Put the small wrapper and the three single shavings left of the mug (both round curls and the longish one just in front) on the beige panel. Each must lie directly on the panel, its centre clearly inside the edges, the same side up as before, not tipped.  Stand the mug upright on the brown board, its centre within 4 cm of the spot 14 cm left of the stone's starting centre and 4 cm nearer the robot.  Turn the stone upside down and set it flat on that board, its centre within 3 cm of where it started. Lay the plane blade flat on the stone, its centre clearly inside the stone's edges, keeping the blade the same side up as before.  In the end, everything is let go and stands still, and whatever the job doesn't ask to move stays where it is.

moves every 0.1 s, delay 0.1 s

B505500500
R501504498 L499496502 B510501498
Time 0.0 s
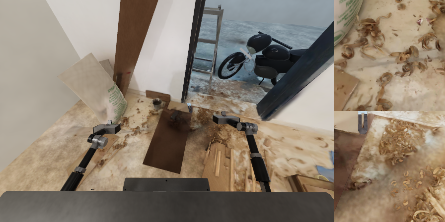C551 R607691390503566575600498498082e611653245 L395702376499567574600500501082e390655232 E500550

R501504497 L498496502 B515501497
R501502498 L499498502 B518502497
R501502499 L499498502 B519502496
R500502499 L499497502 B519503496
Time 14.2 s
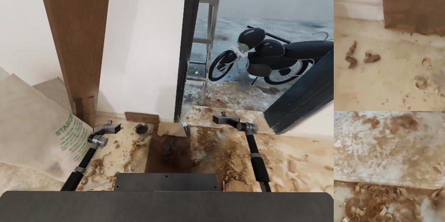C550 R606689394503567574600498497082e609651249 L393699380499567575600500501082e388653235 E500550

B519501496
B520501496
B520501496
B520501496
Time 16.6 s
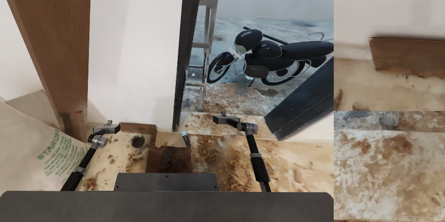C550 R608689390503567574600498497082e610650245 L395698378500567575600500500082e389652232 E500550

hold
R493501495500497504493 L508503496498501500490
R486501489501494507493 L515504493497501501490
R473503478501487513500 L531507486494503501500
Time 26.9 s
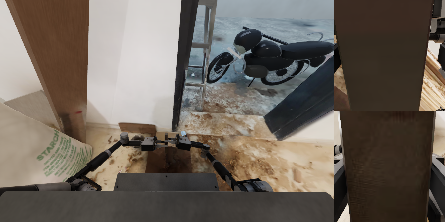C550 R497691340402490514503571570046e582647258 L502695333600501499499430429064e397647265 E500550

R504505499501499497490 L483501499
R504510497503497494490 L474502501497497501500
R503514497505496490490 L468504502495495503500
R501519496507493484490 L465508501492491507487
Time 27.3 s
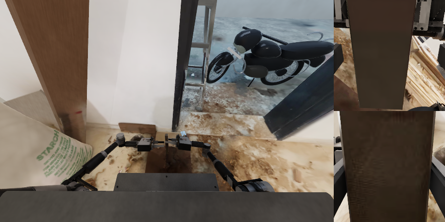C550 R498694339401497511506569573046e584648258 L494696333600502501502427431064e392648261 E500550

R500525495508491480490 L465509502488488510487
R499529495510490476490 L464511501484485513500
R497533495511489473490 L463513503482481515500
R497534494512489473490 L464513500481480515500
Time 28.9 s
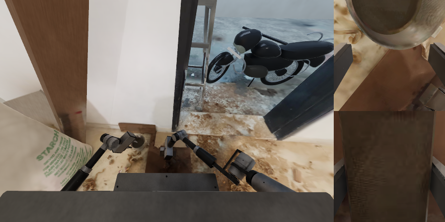C550 R496744331479598500504501600046e572640273 L435715340525594523570466563051e386652238 E500550

R499521499501499497490 L482505504490489508500
R499517499 L491502504494493505500
R500509500 L496501502497497502500
R500502499
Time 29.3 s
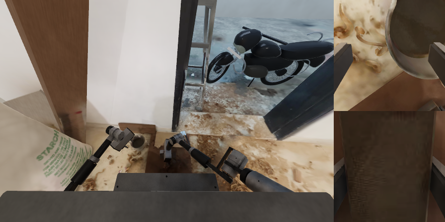C550 R497752330484599501502499600046e565637274 L428717341510599512562484577051e392651247 E500550

hold
hold
hold
R500502501
R500504500
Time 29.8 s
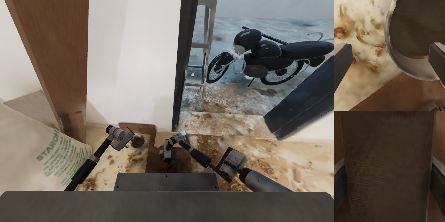C550 R496752330483599501502499600046e565637274 L428717341510599512562484577051e392651248 E500550

R500504500
R500504500
R500503500
R500503500
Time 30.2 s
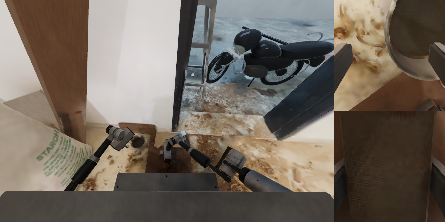C550 R497754330484599501502499600046e563636274 L428717341510599512562484577051e392651248 E500550

R500504501
R500500500
R500500500500500500490
hold
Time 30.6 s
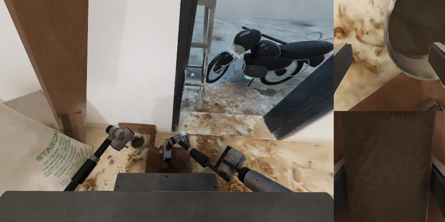C550 R496754331483599501502499600046e563635274 L428717341510599512562484577051e392651248 E500550

hold
R500500500500500500518
R500501500500500500518
R500501500500500500513
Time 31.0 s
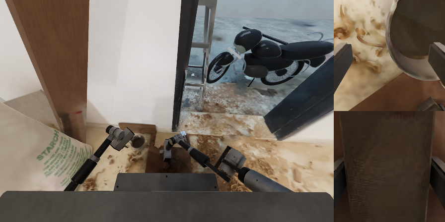C550 R496754331483599501502499600057e563636274 L428717341510599512562484577051e392651248 E500550

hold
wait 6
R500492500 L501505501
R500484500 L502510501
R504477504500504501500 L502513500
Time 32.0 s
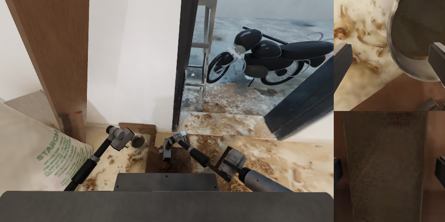C550 R495751332482598502503499600063e565636274 L428718341510599512562484577051e392651248 E500550

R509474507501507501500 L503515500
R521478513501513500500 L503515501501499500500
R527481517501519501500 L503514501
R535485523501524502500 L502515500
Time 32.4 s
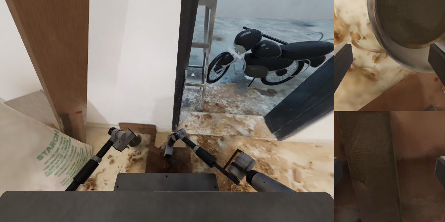C550 R501740336482598505519498598063e575641272 L429724343510599513562483577051e393651248 E500550

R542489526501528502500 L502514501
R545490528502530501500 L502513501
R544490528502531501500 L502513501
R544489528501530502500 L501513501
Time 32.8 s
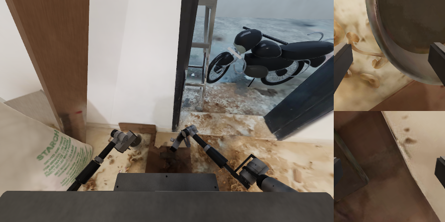C550 R518734348484597515559497581063e587644269 L430730342510599513561483577051e394651248 E500550

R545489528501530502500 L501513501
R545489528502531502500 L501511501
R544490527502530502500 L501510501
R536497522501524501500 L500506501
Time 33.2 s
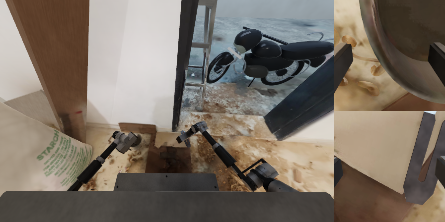C550 R538729360490597524589498545063e593645267 L430735343510599513561484577051e394651249 E500550

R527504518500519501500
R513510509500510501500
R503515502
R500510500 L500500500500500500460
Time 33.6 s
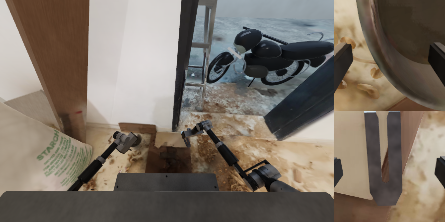C550 R549732364495597526597499523063e595645267 L430736343510599513561484577051e395651249 E500550

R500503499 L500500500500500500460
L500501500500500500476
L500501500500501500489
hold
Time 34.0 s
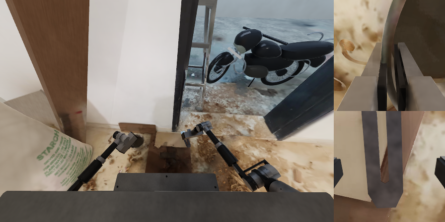C550 R549734364495597525597499523063e594645267 L431736343510599513562483577004e394651249 E500550

hold
hold
L500494500
L501488500
L501482501
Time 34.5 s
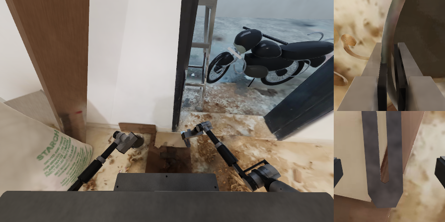C550 R549734364495597525597499523063e594645267 L431734342510599512562484577004e394651249 E500550

L500477501
L500481501
L501486501e505501498
L501493500e506501498
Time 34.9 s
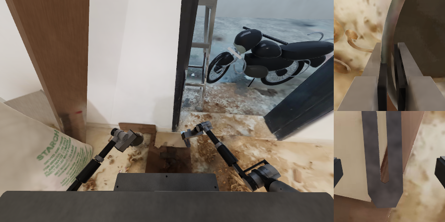C550 R549734364495597525597499523063e594645267 L430726342510599512562484577004e394651249 E500550

hold
hold
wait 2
R498505503 L503500498500504500497
R496509506 L506501496500508500497
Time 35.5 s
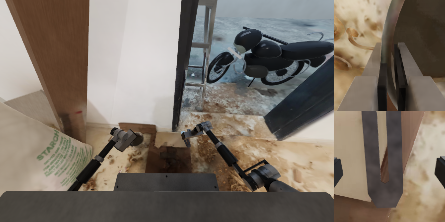C550 R549734364495597525597499523063e594645268 L431725342510599512563484576004e395651248 E500550

R495511508500499500500 L511501491500517500497
R495513509 L517501486500524500497
R495513509500499500500 L519501484500526500497
R495513507 L519501483500527500497
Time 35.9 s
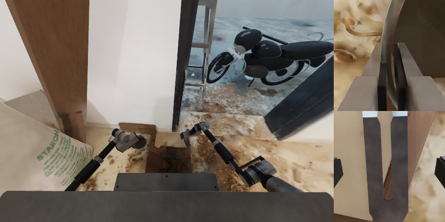C550 R547739368495597525597499524063e590643272 L437725338514599509582484555004e391651249 E500550

R495512506500499500500 L519500484500528501497
R496512505 L519500484500528501497
R498511504 L519501485500527500497
R499511502 L520501484500527500497
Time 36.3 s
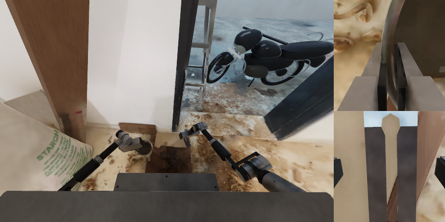C550 R545744370494597525597499525063e587641276 L445725330516599502597484516004e386650253 E500550

R499510501 L518501485500526500497
R499509500 L517502486500525500497
R500505500 L515504488500521500497e503499508
L512505490500517500497e505500506
